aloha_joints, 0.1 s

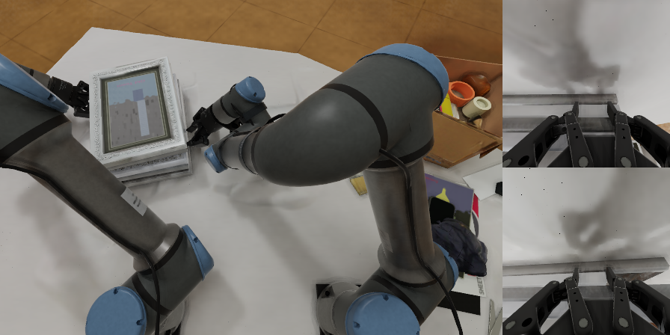R joints -50 -132 -103 -5 126 133, 522 220 31, -7 71 -70, -99 -10 -1, 50. L joints -42 -136 -72 -88 59 -48, 637 540 38, 14 -63 -76, 98 22 0, 51. Camera 79 -5 754, 42 1 -91, 2 -100 0
[-0.742, -2.374, -1.254, -1.537, 1.023, -0.842, 0.58, -0.873, -2.301, -1.806, -0.081, 2.196, 2.326, 0.57]

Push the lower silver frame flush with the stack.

[-0.746, -2.375, -1.254, -1.541, 1.021, -0.841, 0.58, -0.865, -2.299, -1.818, -0.055, 2.194, 2.345, 0.57]
